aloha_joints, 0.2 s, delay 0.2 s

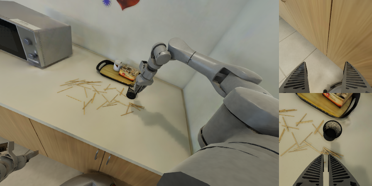R joints 31 -81 -84 -100 143 -58 -62, 525 -418 165, 26 -9 -96, -14 -99 6, 14. L joints 67 1 0 -102 -1 54 -1, 455 224 -176, 53 -2 -85, -2 -100 1, 119. Base. Head -33 45. Camera 60 -10 641, 57 -54 -62, -45 -84 32
[1.166, 0.018, 0.006, -1.788, -0.013, 0.937, -0.020, 0.99, 0.545, -1.408, -1.466, -1.752, 2.498, -1.007, -1.077, 0.12, 0.000, 0.000, 0.000, -0.583, 0.785]

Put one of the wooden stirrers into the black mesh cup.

[1.166, 0.018, 0.006, -1.788, -0.013, 0.937, -0.020, 0.99, 0.747, -1.452, -1.842, -1.928, 2.424, -0.660, -1.041, 0.12, 0.000, 0.000, 0.000, -0.583, 0.785]
